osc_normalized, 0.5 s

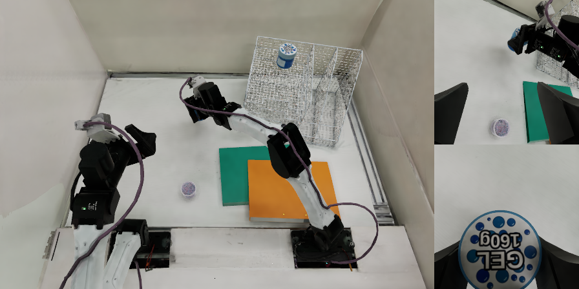R 501 124 96, 68 52 -52, 61 -79 0, 65. L 232 269 299, 96 -12 -25, 2 -88 48, 88. Camera -170 42 953, 51 0 -86, -1 -100 -1

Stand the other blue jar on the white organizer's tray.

[0.007, -0.045, 0.144, 0.016, -0.024, -0.032, -0.05, 0.000, 0.000, 0.000, 0.000, 0.000, 0.000, -1.00]
